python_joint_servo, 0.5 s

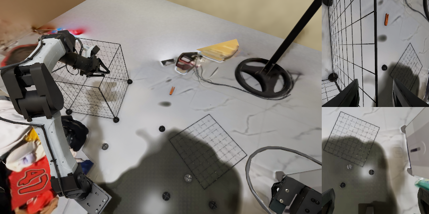R joints -13 77 98 -84 -6 -11, 275 -273 515, 46 1 -89, 1 -100 -1, 98. L joints 43 130 115 -66 39 11, 418 478 324, 52 -38 -77, 31 -75 58, 41. Camera 113 -39 897, 44 29 -85, 55 -84 0
right.servo_j([-0.226, 1.350, 1.708, -1.470, -0.109, -0.198])
right.gripper.move(0.098)
left.servo_j([0.750, 2.272, 2.008, -1.149, 0.681, 0.192])
left.gripper.move(0.041)

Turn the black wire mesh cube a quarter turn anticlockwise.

left.servo_j([0.742, 2.259, 1.977, -1.138, 0.671, 0.181])
left.gripper.move(0.035)
